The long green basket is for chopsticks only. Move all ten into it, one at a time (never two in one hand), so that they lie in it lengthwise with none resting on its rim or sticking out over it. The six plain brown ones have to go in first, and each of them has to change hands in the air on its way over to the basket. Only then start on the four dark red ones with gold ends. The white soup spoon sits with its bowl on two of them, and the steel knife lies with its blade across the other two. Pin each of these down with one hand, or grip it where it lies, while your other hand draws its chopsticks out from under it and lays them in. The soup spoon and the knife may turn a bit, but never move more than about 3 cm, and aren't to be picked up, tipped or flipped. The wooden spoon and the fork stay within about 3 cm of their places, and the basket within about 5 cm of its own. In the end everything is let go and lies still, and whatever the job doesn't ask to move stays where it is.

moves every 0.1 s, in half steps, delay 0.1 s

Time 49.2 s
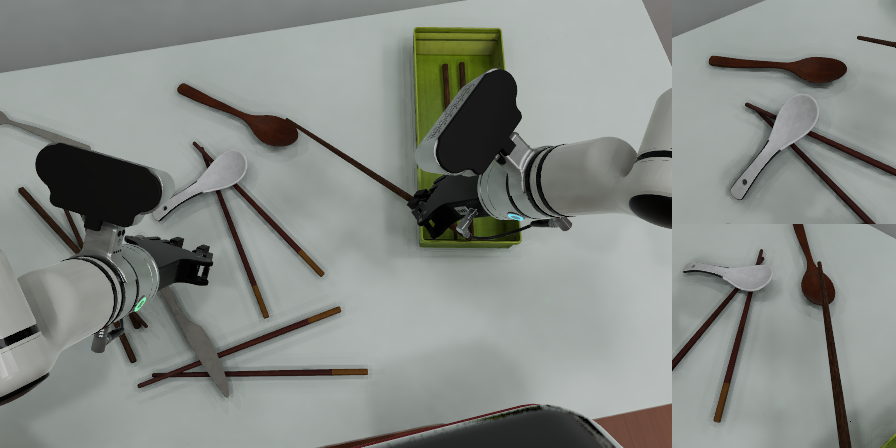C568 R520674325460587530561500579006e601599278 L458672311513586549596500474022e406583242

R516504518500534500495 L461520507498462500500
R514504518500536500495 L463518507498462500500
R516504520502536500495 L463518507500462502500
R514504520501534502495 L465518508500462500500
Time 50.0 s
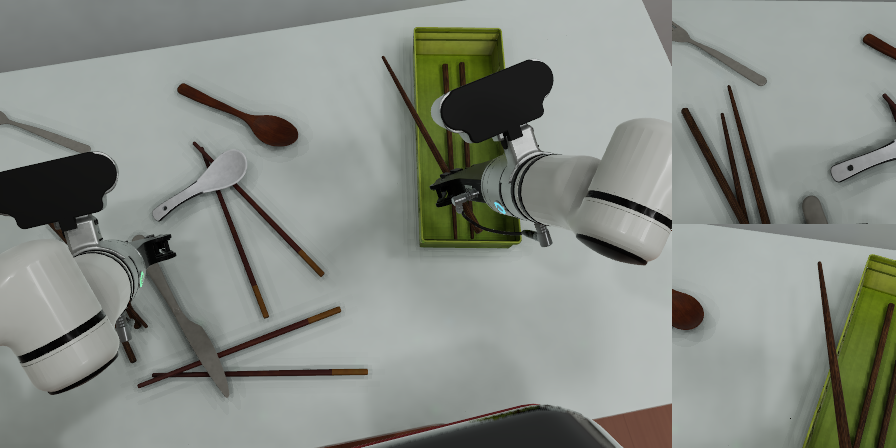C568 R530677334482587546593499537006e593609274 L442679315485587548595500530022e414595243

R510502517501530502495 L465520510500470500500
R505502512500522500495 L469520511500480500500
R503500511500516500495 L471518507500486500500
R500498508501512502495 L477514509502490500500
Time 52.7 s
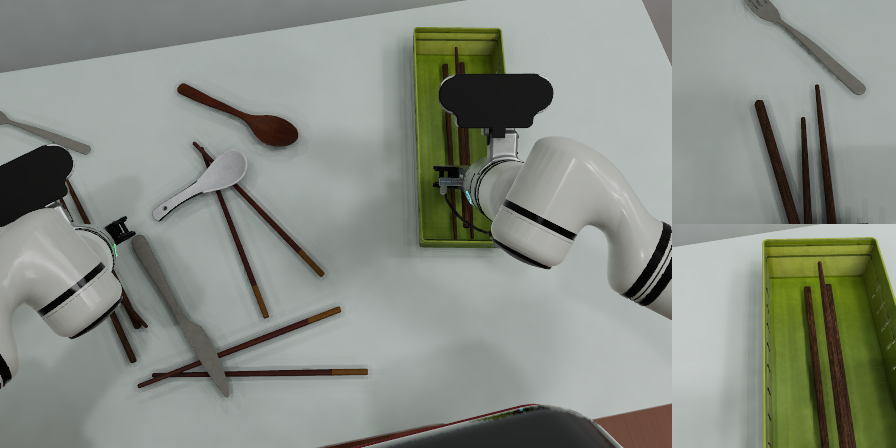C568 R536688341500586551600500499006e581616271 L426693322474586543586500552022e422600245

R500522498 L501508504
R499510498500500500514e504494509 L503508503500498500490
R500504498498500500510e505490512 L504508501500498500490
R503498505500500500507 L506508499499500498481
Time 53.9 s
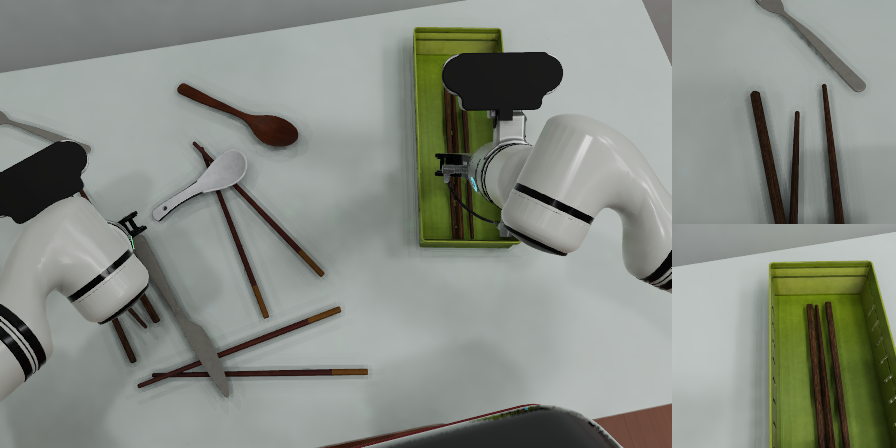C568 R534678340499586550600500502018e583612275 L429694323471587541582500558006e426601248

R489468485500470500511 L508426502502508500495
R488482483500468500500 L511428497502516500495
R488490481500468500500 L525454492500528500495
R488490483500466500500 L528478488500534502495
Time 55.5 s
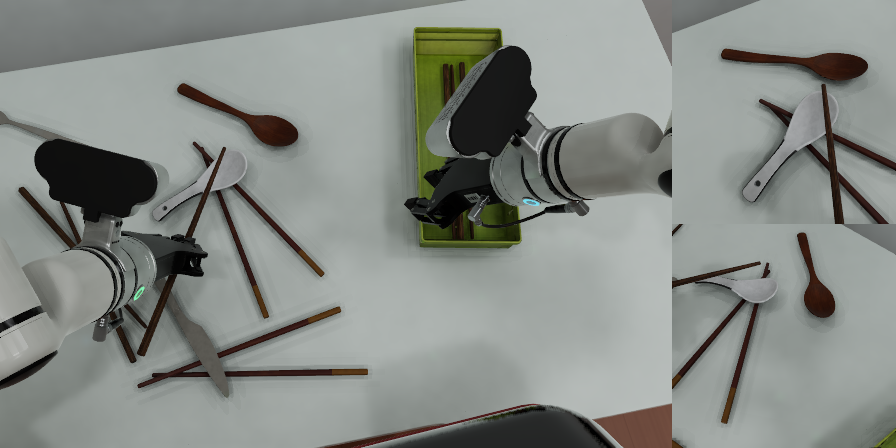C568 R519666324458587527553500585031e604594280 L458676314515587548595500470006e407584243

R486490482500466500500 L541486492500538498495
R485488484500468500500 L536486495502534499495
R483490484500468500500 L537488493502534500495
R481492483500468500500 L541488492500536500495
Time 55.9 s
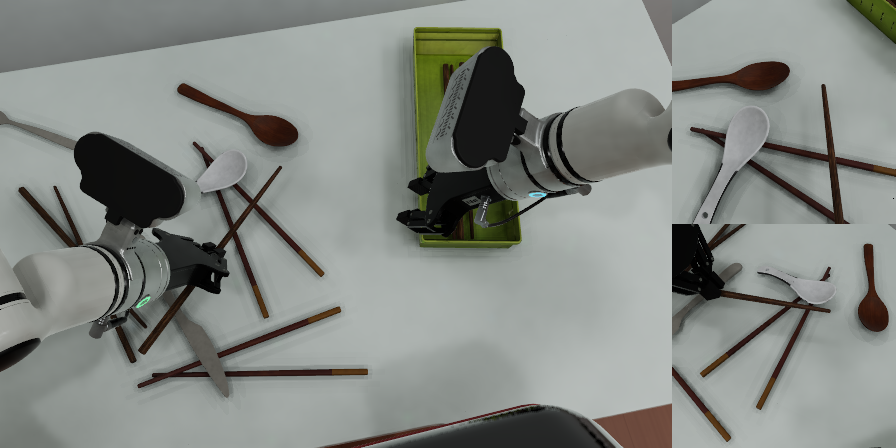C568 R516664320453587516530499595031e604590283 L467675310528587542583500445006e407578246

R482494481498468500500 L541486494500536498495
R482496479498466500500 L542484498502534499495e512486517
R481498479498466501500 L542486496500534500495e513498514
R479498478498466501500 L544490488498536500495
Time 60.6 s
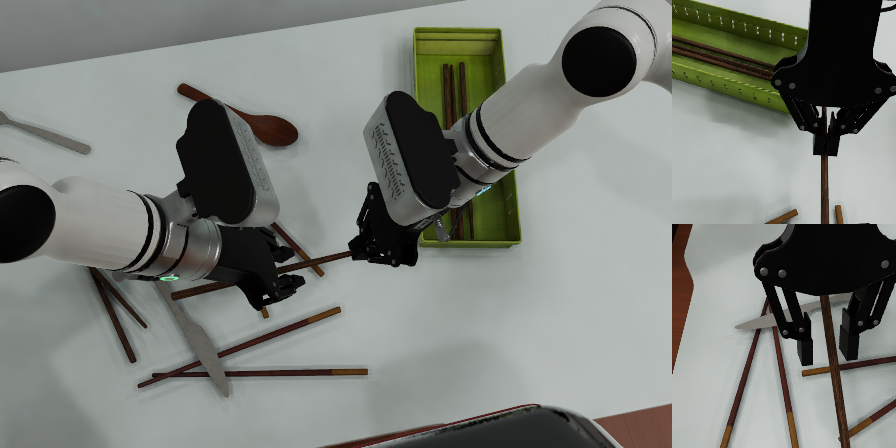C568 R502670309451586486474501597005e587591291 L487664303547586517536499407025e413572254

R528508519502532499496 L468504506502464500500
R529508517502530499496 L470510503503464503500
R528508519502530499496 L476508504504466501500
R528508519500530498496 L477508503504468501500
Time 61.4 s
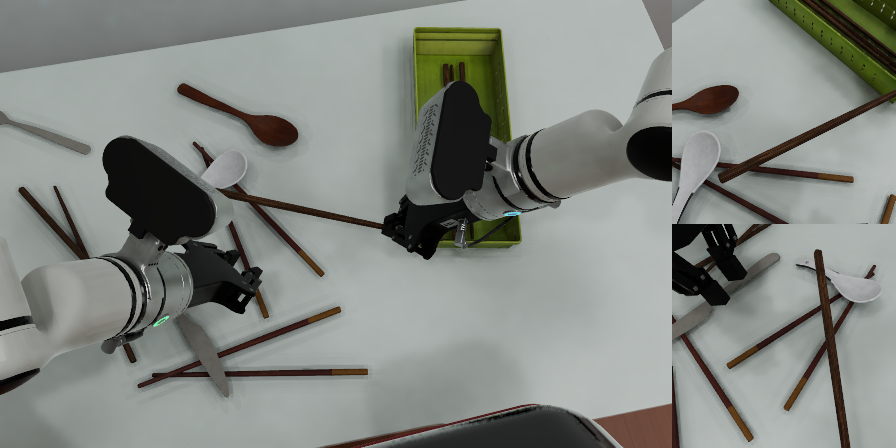C568 R512672317451586512524501597005e601593283 L474667304530586541581500442022e406574246

R527506517500530498496 L477516494500464502500
R527506517500530498496 L481514495500466500500
R523506514500530498496 L478516497500464500500
R521508513500530500496 L480514497500464498500
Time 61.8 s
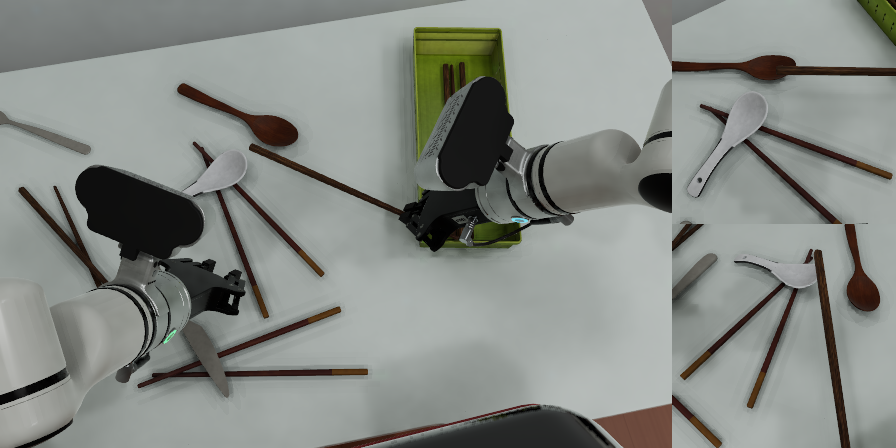C568 R517673321456587523546500589005e603595280 L468670303517587547594501466022e407584243

R521506513502530500496 L482514498500464498500
R523506514500530498496 L481514495500462500500
R522506512500530498496 L481514495500462500500
R519506513500530500496 L482512498500464500500
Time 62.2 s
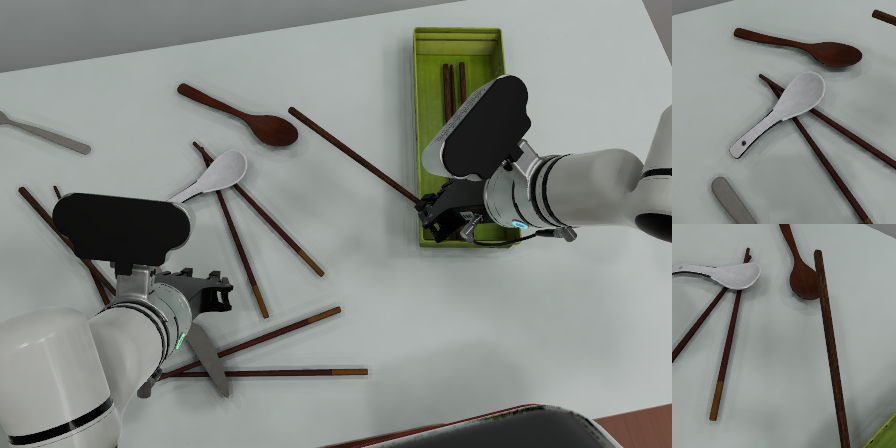C568 R522674324462587533565500576005e603600276 L462673303503586550600501493022e411593241

R520508511500530500496 L480514499500464500500
R521506513500530500496 L480514499500462500500
R519506513500530500496 L478514497499462498500
R521504515500532500496 L480514497499464498500
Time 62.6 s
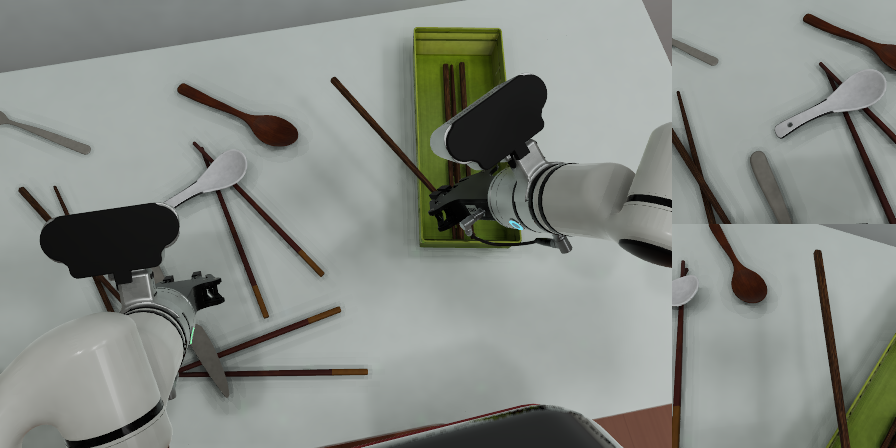C568 R526675328470587540581500559005e600605273 L457675303489586549598500520022e417599242

R519504513500532500496 L476514496500462500500
R519506513500530498496 L478514497500462500500
R519506513500530498496 L480514497500462500500
R519504515500532500496 L480514499500462500500
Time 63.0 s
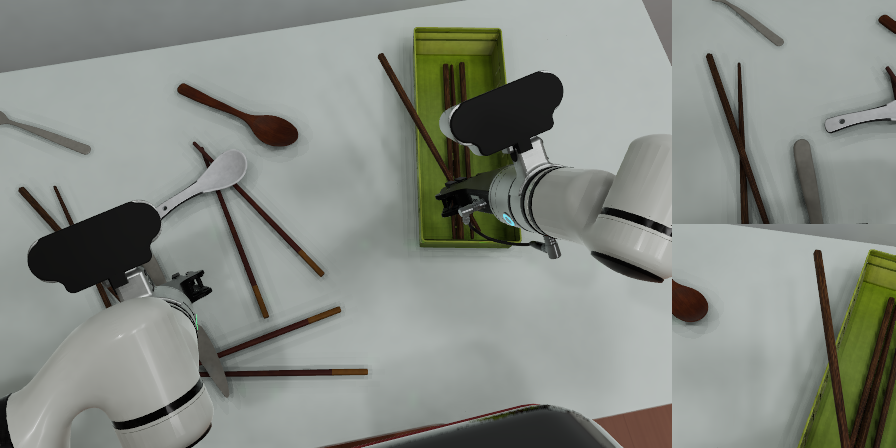C568 R530676330479587546591500541005e596609271 L452677302478586545590500543022e423604242

R519504515500530500496 L480514497500464500500
R516504512500526500496 L478518499500470500500
R512504509500520500496 L478522499498478500500
R509502506500516500496 L480520499498482500500
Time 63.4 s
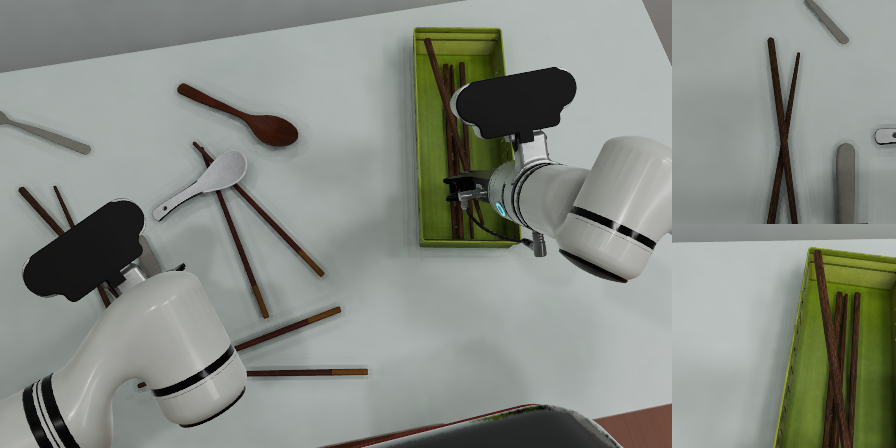C568 R535677334490587549598500520005e591613271 L447681302467586538576500565022e429607243

R509502506500514500496 L484516498500486500500
R503500503500506498496 L494508499500494498500
R505500503500506498496 L496508501
R507500506500510500496 L492508500
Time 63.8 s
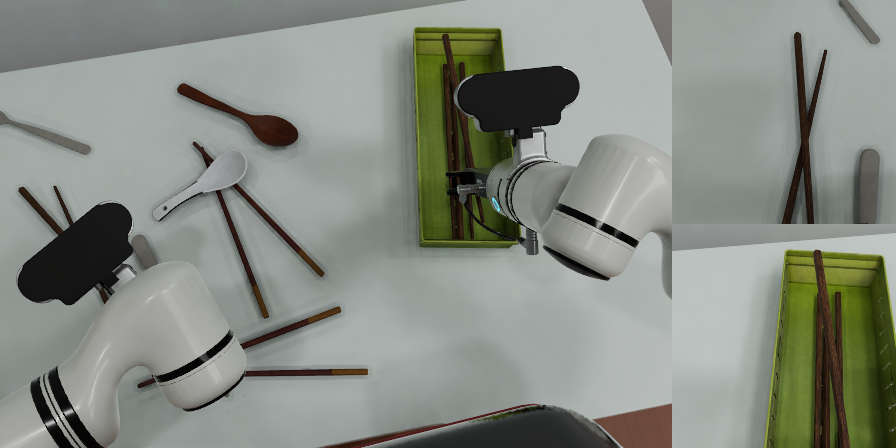C568 R536677335495586550599500510005e588614271 L443684302464586535570500572022e430608243

R509502506500512500496 L486510499500498500500
R507502506500512500496 L486512499
R507502506500512500496 L488512499
R505500505500508498496 L490508500
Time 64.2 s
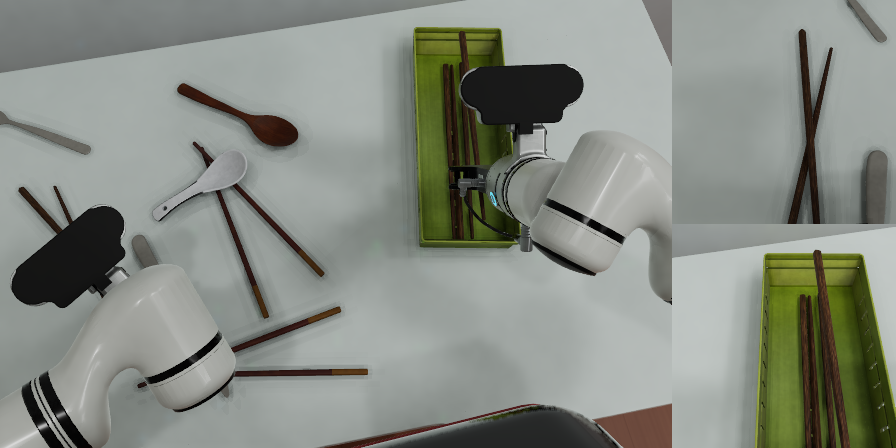C568 R538678336499587550600500502005e586615271 L441686301464587535569500572022e429608242

L492504500
L496502501
hold
hold
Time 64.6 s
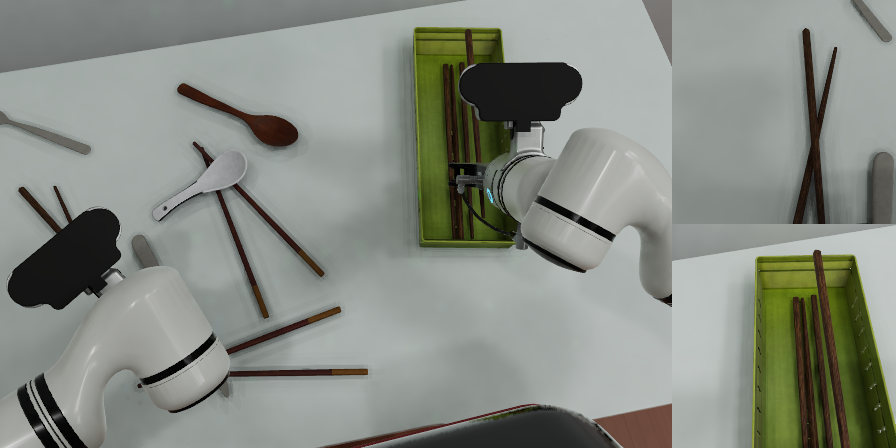C568 R538678337500586550600500500005e584615271 L440687301464587535569500572022e428609241

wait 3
R502514499 L493516504
R502530499 L484532508
R503544497 L484534508
R500548498 L490528508
R500546498 L497518505
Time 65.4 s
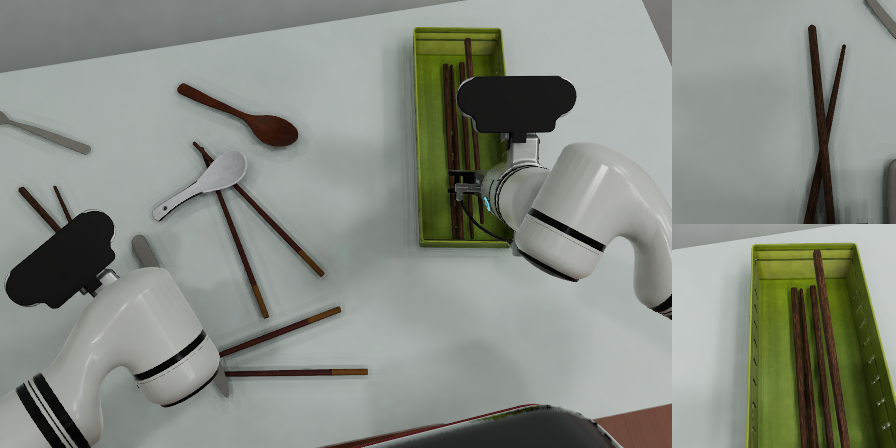C568 R539682337501586551600499499005e584616270 L437691303464586535569500572022e428609240

R499540498 L500510502
R499528498 L502506500500500500490
R499520498 L502508500500500500490
R500510500500500502514 L502506500500500500481
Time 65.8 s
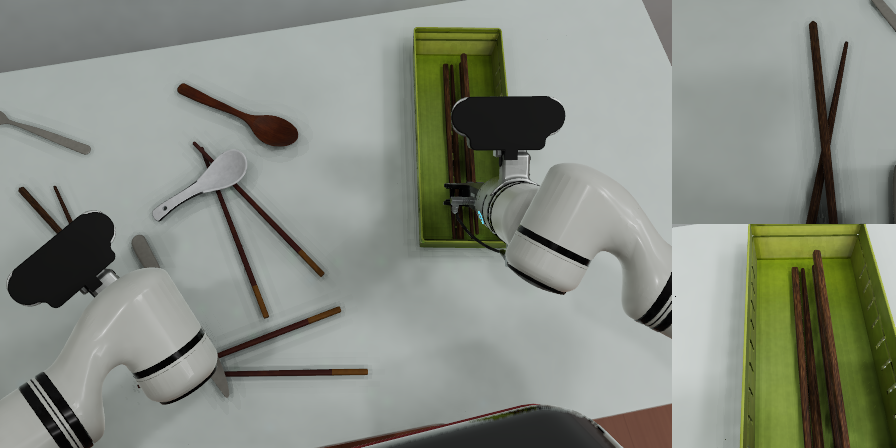C568 R539691337501586550600499499005e584617267 L437694304464586535569500572017e429609240

R500504498500500502511e506492510 L502504499500500500486
R500502498500500500508e505492512 L504502499500500500494
R501498504 L502502499
R501478504 L505480497
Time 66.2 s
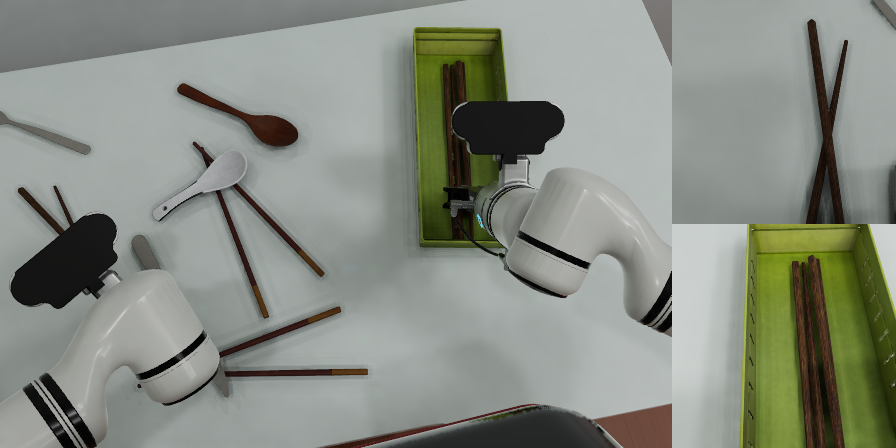C568 R539692336500587550600500499015e584617268 L436694304463586535569500572005e429609240

R502458500 L507458496
R500434500500498500500 L511436497500506500496
R498422500500494500500 L514426495500514500496
R493434496500482500517 L519446497502526500496
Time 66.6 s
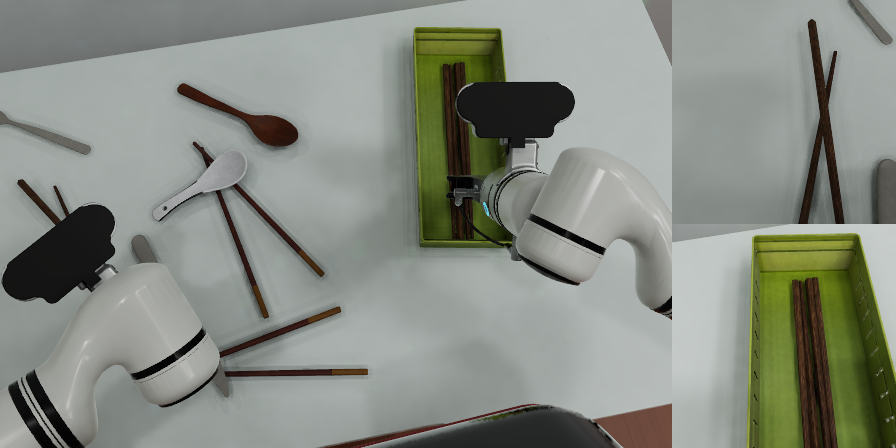C568 R538684336500587550600500499015e585615270 L439687303464587535571500571005e428608241

R490454491500472498517 L521468499501534502496
R491472485500466498511 L523486497500538502496
R489482485500464500500 L524488502502538500496
R490488483500464500500 L523492499502538500496
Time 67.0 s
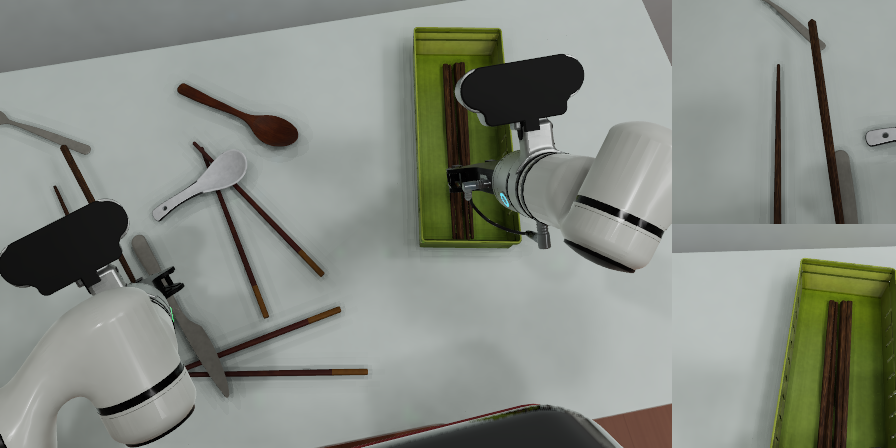C568 R535673334491586549598500518031e591611273 L444680303473586543585501552005e421604240

R490488483500466500500 L523492499502538500496
R490488483500464500500 L522490501500538500496
R489488485500464500500 L523490499500538500496
R490488483500466498500 L522490501502538500496
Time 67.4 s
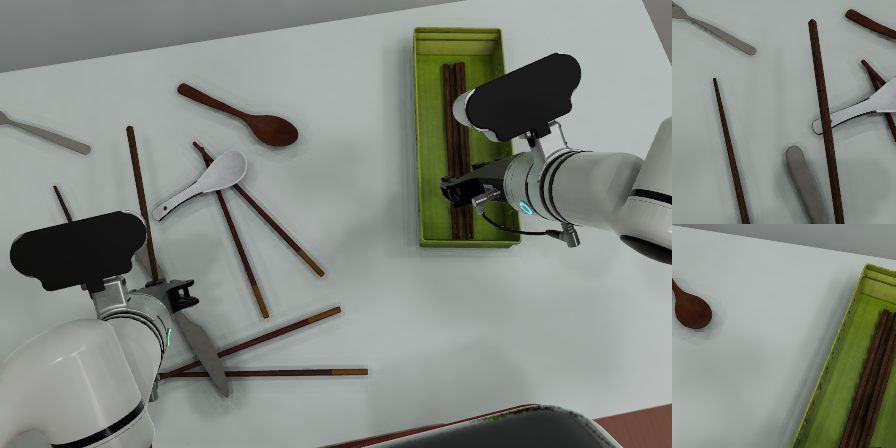C568 R531670330476586545588500547031e600605273 L451678302488586550597501523005e414599237

R488488483500466498500 L523492499502538499496
R486486482498464500500 L523492499502536499496
R487486485498464500500 L521490499500536500496
R489486487500464500500 L525490500500538500496
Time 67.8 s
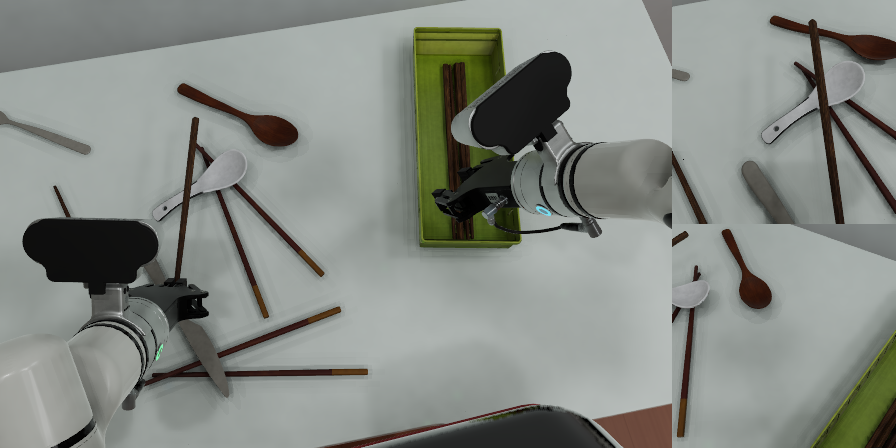C568 R528668327467587538575500566031e605600274 L456677302501585552600500498005e409594236

R489486487500464500500 L524488504502538500496
R489486485500466500500 L522490501502538500496
R489486485500466500500 L522490503502538500496
R487488485498466500500 L522488503502538499496
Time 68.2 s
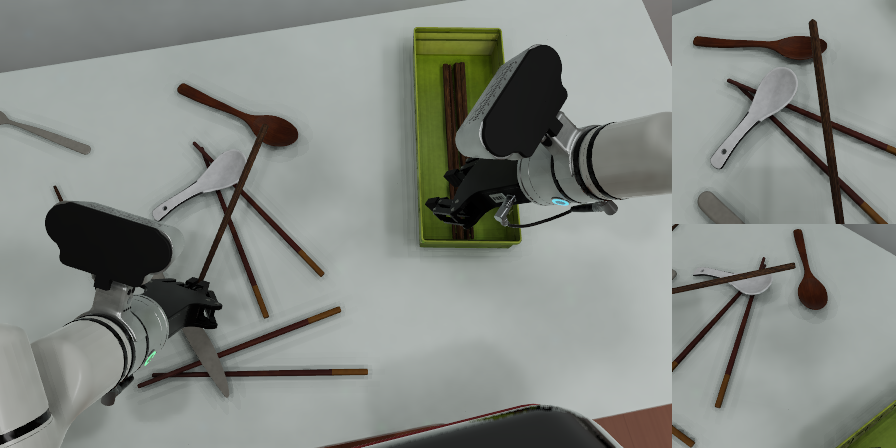C568 R525665324458586528555500584031e608593277 L462675302516585550595500470005e405586237

R487488485498466500500 L524488504502538499496
R485488484500466500500 L523488506502536500496
R485490484498466500500 L525486508502536500496
R485494484498466500500 L527484509502538499496
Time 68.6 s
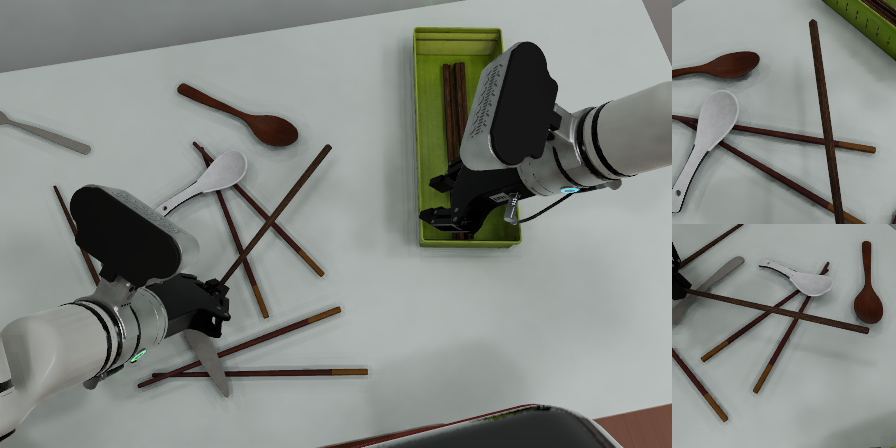C568 R522663320452586514527499596031e608587281 L468674300531585543581500441005e404575242

R485494484498466500500 L526482511502538499496e521442542
R484498482498466500500 L530480513503536497496e532444547
R480498481498466500500 L531484510501534496496
R482498481498468500500 L527480515503530497496
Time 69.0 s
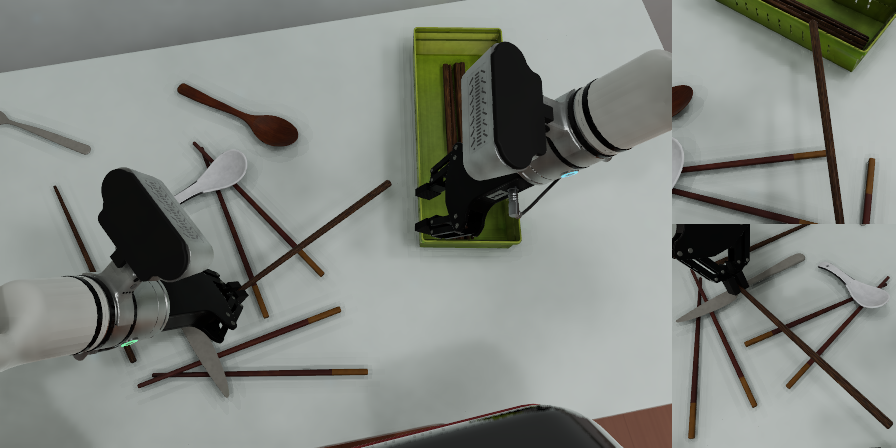C568 R519662317450587501501499600031e604586284 L473673300542585533560501420005e408565250

R483498486498472501500 L530486503497526495496e485554476
R487498486498478501500 L522502485491522496496e489556479
R492500490498490500500 L509510482492510498496
R492498492498490500500 L510506486496510499496
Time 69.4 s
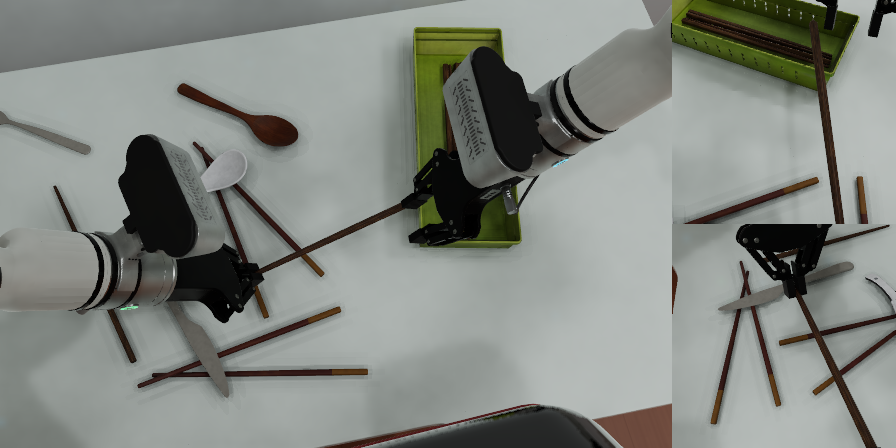C568 R516662314451587492483499599031e599586288 L477670302548584525544501410005e407571248

R492500492500484500500 L517496496500518498496
R490500489500482500500 L519496497499520498496
R490500489498482500500 L516500494496518499496
R494498492498490500500 L511500497496508499496
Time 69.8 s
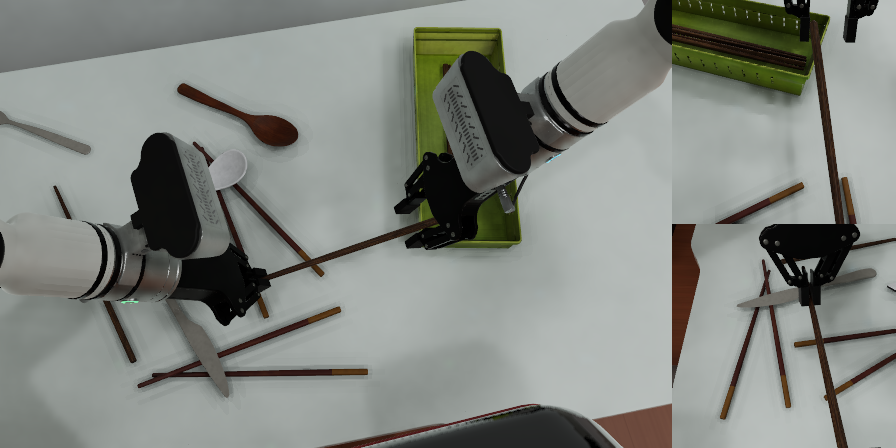C568 R515662313452587487472499596031e597586289 L479670301551584519533501406005e408573249

R495498497 L509498498
L504498499
L504498499
L504498499
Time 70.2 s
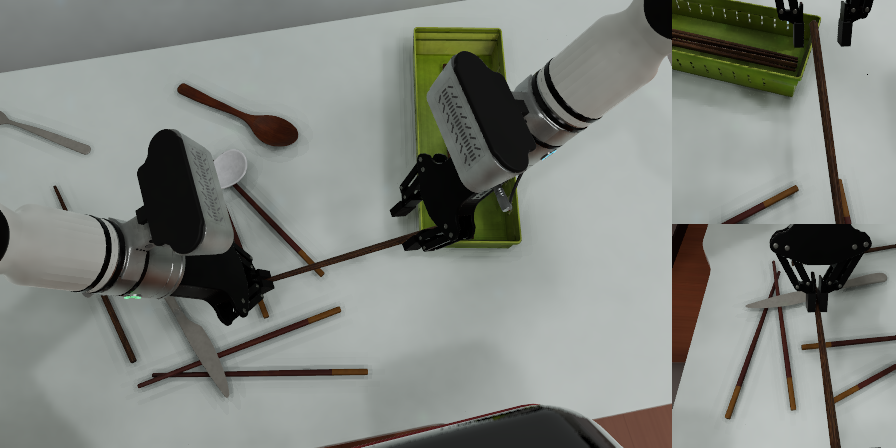C568 R515662312452587485470500595031e595586290 L480670301552584517531500405005e409574250

L504498499
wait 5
R483508494
R466516488
R450522484
R447524483
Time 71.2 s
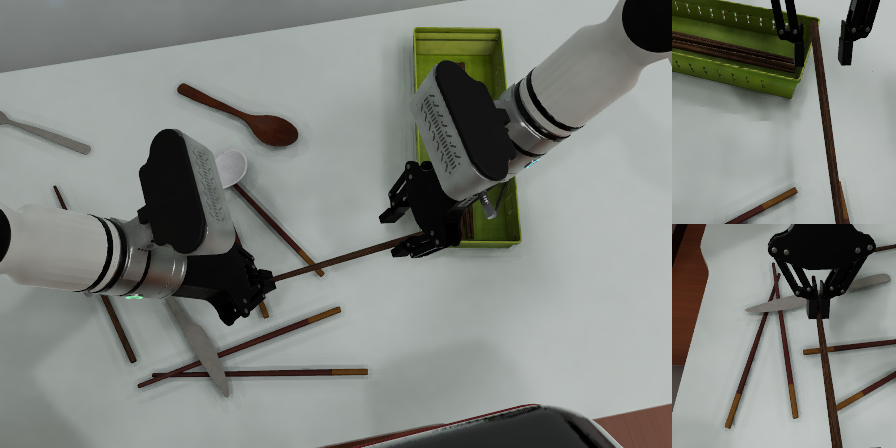C568 R511664311453587485470500595031e592588291 L481670301552584517531500405005e409574250

R458526488
R471526491
R486516497500500500469
R492506498500500500469
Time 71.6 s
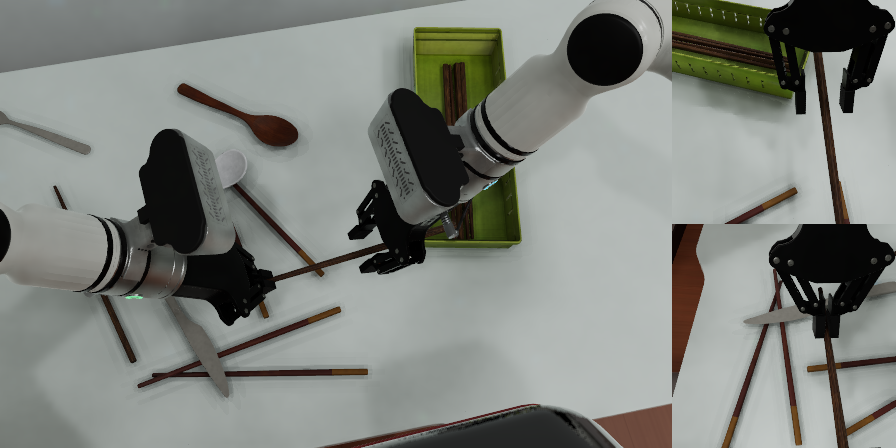C568 R504669308453587485470500595031e587591291 L481670301552584517531500405005e409574250

R498500501500500500481
R498500501500500500495
R498500501502500500495
R497500503502500500495
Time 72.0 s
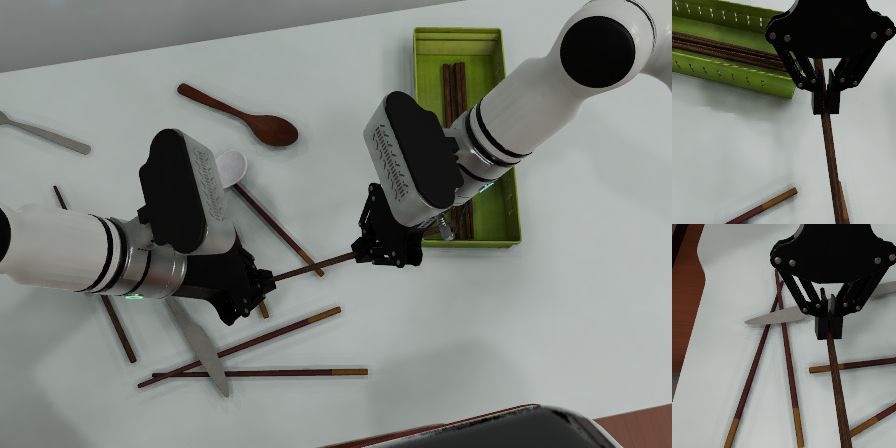C568 R503669308453587484470501595006e586591291 L481670301552584517531500405005e409574250

L500500500500500500522
L500500500500500498522
L500500500500500498518
hold
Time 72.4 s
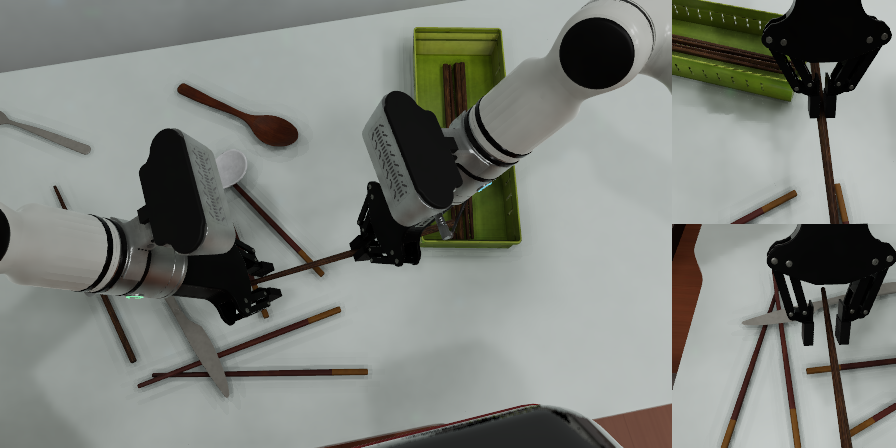C568 R503669308453587485470500595006e586591291 L481670301552584517531500405022e409574250

L496502501
hold
hold
L494480499
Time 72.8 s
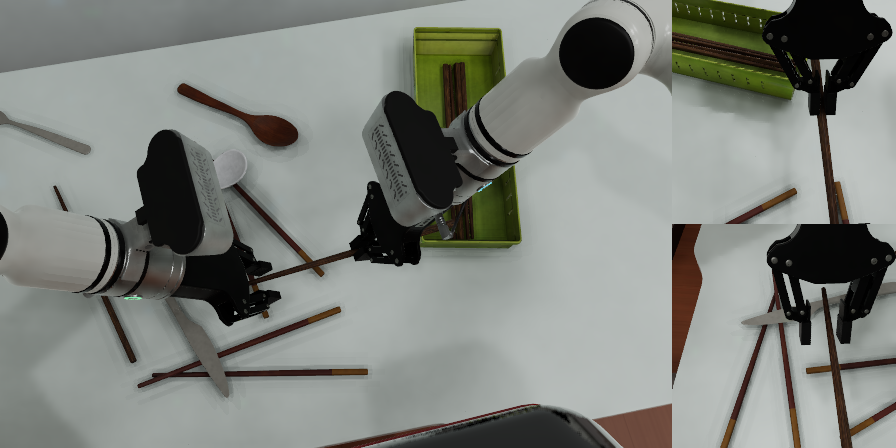C568 R503669308453587485470500595006e587591291 L480670301552584517531500405025e409574249

L490458498500498500500
R508502508500514500495 L475460500501484502495
R518504519500530500495 L466472504501472502495
R526508527500538500495 L460494503503468503500
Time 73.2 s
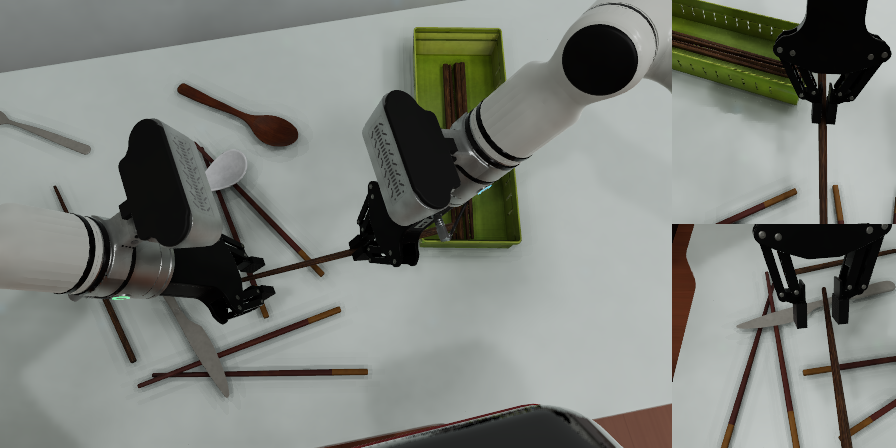C568 R503669308452587486473500596006e587592291 L479664300552583519536499407025e407570248

R528510529500538500495 L463504507503464503500
R526510527502536500495 L466510504503466503500
R529508526502536499495 L472504512505468503500e488504483
R527508525500536498495e528496486 L475504510505468503500e477544461
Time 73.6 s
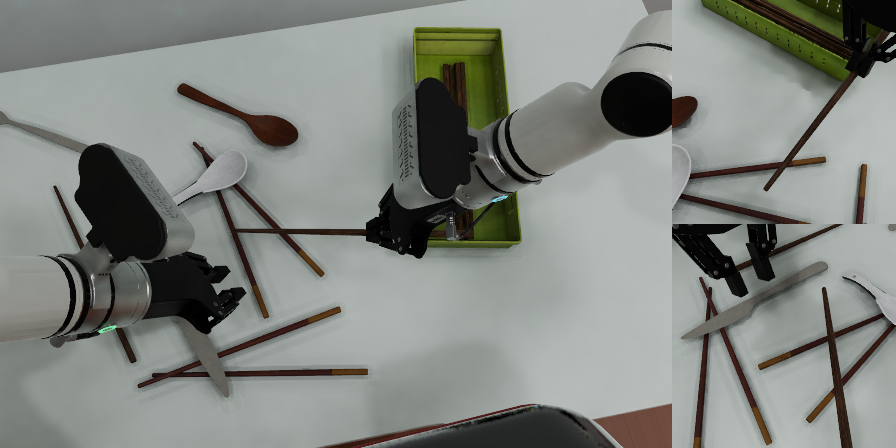C568 R507670314450586500501501600006e595593287 L471666299543585531561498421021e405561247

R526508527500536500495 L464522497501466504500
R526508527502536500495 L464528487497466503500
R527510525502536499495 L471520493500466500500
R525510523502534499495 L469522490498464501500
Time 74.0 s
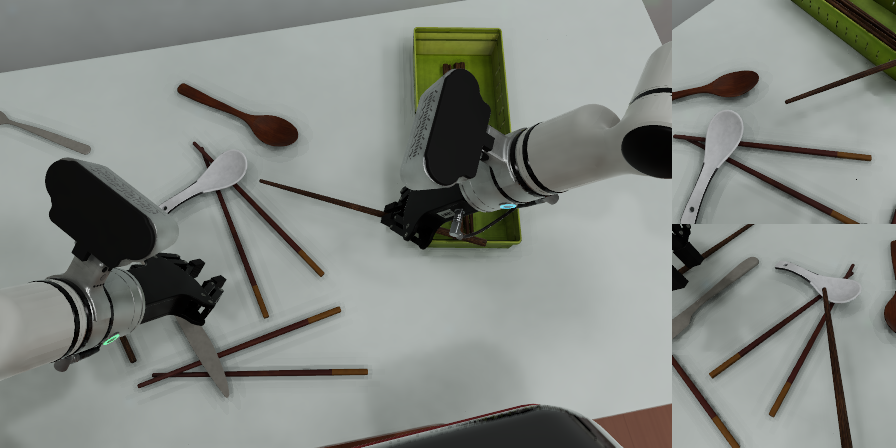C568 R512672320452586515531501595006e599594283 L465668302531584544581500442021e401572238

R523508522500534498495 L469522490498464501500
R523508522500536500495 L475520494500464500500
R521508522500534500495 L475520494498464500500
R522510520500534500495 L474518496498464500500
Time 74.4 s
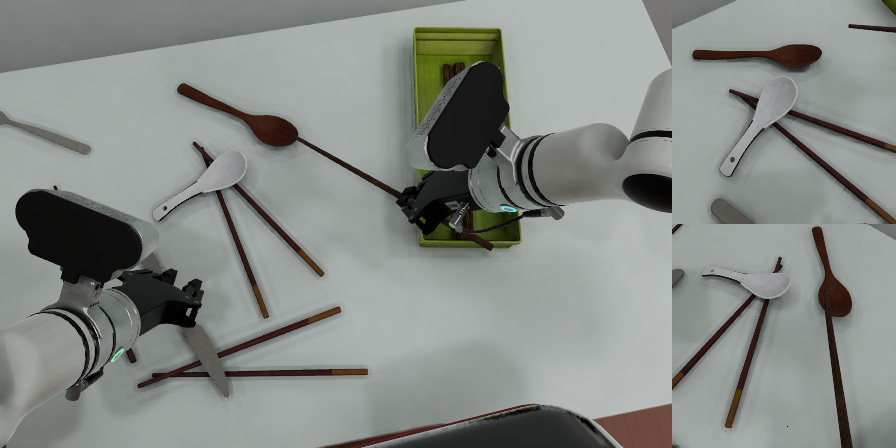C568 R516673325457586526552500585006e600597280 L458671301519585549593500463021e401583232

R519508521500536500495 L474516498500464500500
R520508519500536500495 L474518496498464500500
R520508519500536500495 L476518496498462500500
R520510519500534500495 L476516498500462500500
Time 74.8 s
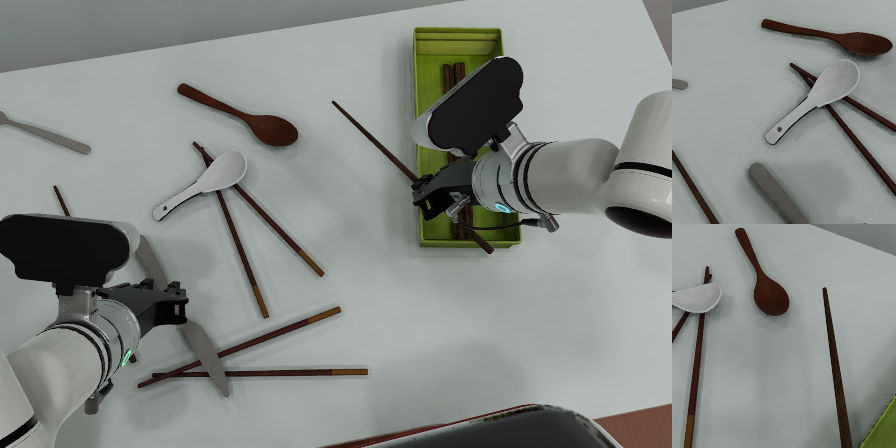C568 R521674330467586538575500566006e598603277 L451675301504585552600500493021e405593229

R520510519500534500495 L476518496498464500500
R520510519498536500495 L474518498498464500500
R519508521498536500495 L471516499498462501500
R518506521500536500495 L474516498498462500500
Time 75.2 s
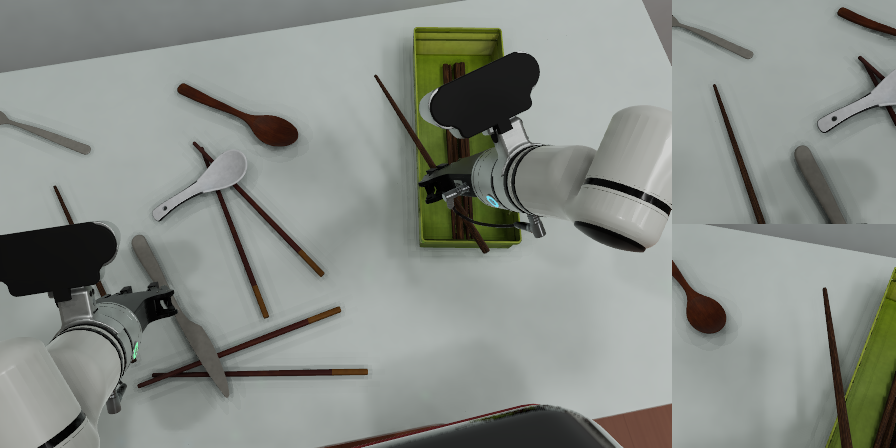C568 R526676335478587545590500544006e593608275 L445678301489586550598500521021e411601229

R518508521500536498495 L475516500500464500500
R515508516500530498495 L471522499500470500500
R509504513500522500495 L474524498500478500500
R508504510500518500495 L474520498500484500500
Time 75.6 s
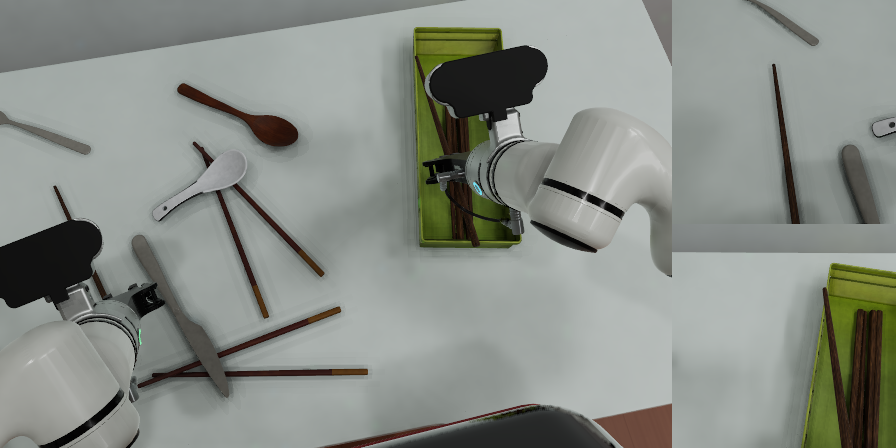C568 R530677339489586549598500521006e586611275 L439682300478586546590500543021e416606230

R508504510500514500495 L480516499500488500500
R503502505498508500495 L487508501500492500500
R507502506498510500495 L493508502
R507504506500512500495 L491508502
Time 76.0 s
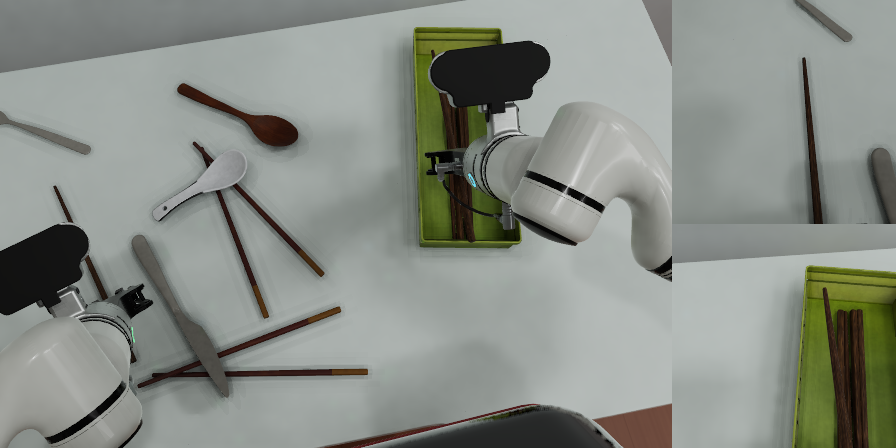C568 R531677341494587550599500512006e583612276 L435685300474586544587500550021e417607229

R509504506500514500495 L490510500
R508504508500514500495 L486510499
R508502508500512500495 L484510500500498500500
R505502505500510500495 L487508501
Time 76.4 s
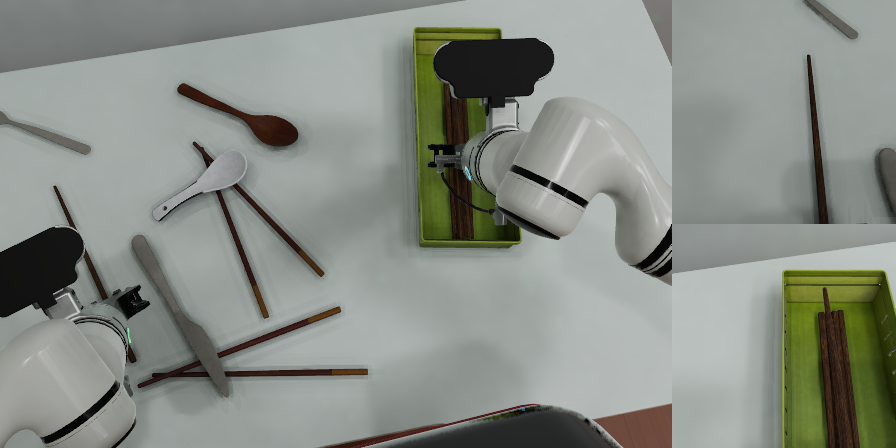C568 R533678342499586550600500502006e580612276 L434687300475586544586500551021e417607229

R501502502 L492504500
hold
hold
hold
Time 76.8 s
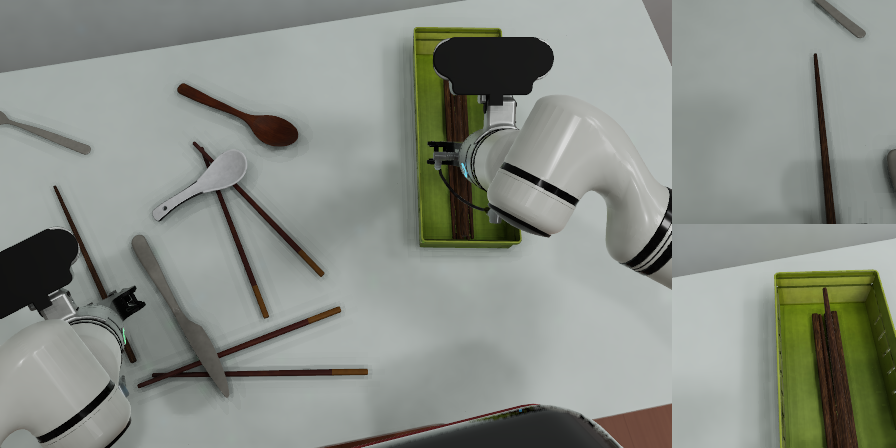C568 R533678343500586550600500499006e579613276 L433688300474586543586500551021e417607228

hold
R502516500 L494510507
R502530500 L493520513
R500542498 L492524517
R500546498 L498524518
R500544498 L497520514
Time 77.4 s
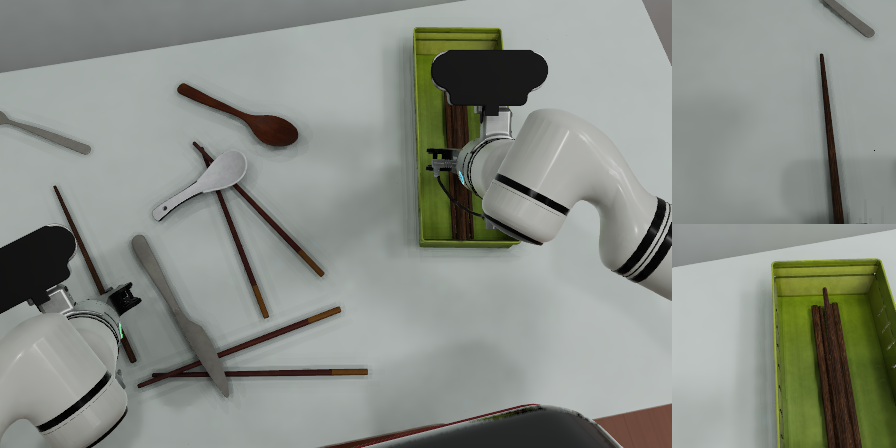C568 R533684343501586551600500499006e579614275 L430691302474586543586500552021e417607229

R501540496 L500516510
R501530496 L502510507
R502526492e501496506 L505508505
R500518490496500499514e503492511 L505508503500502500491
